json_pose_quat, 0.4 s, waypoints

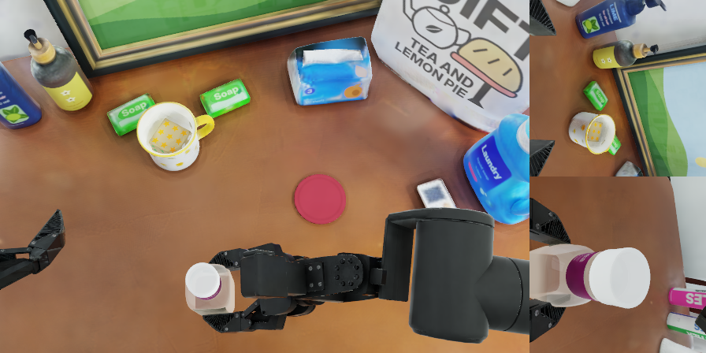R 246 88 135, 2 77 -64, 100 -3 0, 59. L 367 323 211, 77 -23 -59, -27 -96 2, 108. Camera 158 19 878, 32 -2 -95, -6 -100 0
{"right": {"position": [0.246, 0.088, 0.135], "rotation": [0.294, -0.649, -0.632, -0.304], "gripper": 0.059}, "left": {"position": [0.367, 0.323, 0.211], "rotation": [0.071, 0.883, -0.119, 0.448], "gripper": 0.108}}

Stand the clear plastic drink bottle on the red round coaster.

{"right": {"position": [0.355, -0.036, 0.136], "rotation": [0.279, -0.681, -0.597, -0.318], "gripper": 0.045}}
